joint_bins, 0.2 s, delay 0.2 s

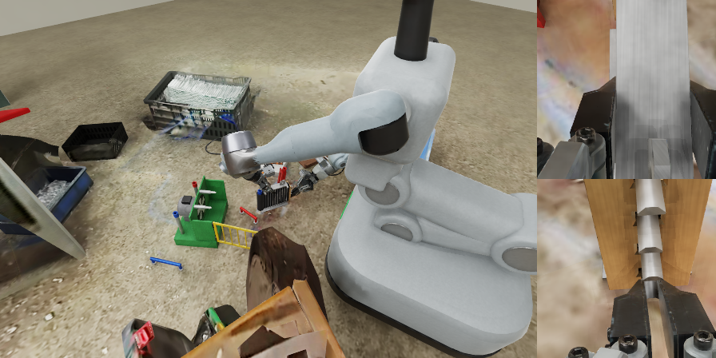R joints -63 50 -29 71 25 18 -7, 318 -99 27, 52 64 -57, 77 -63 0, 8. L joints -3 -74 88 -55 -28 -17 50, 378 -23 107, -36 -44 -83, -78 63 0, 29. Camera -36 773 1090, 34 -62 -71, -88 -48 0

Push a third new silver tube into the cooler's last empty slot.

129 129 128 128 128 127 128 0 128 128 128 128 128 128 128 0
